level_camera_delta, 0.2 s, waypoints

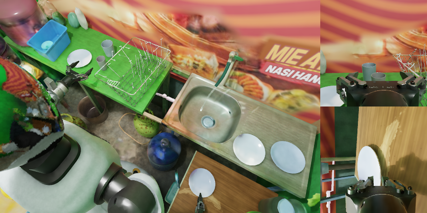R 240 1198 38, 23 50 84, -13 87 -48, 20. L -427 791 705, 49 5 87, 87 0 -49, 102. Camera 1224, 0 88 48, 100 0 0

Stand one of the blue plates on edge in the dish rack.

R502505510500500500499 L500500500500500500500
